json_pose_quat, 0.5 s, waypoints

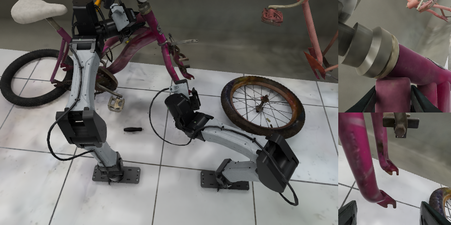R 302 -49 225, 94 -5 -32, 6 -94 33, 63. L 436 130 460, 60 -79 -10, -68 -44 -59, 33. Camera -188 -11 918, 49 3 -87, 6 -100 0
{"right": {"position": [0.302, -0.049, 0.225], "rotation": [0.120, 0.805, 0.123, 0.568], "gripper": 0.063}, "left": {"position": [0.436, 0.130, 0.460], "rotation": [0.097, 0.531, -0.520, 0.662], "gripper": 0.033}}

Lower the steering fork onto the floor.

{"right": {"position": [0.309, -0.023, 0.243], "rotation": [0.136, 0.786, 0.132, 0.588], "gripper": 0.062}, "left": {"position": [0.419, 0.136, 0.484], "rotation": [0.119, 0.510, -0.516, 0.678], "gripper": 0.000}}
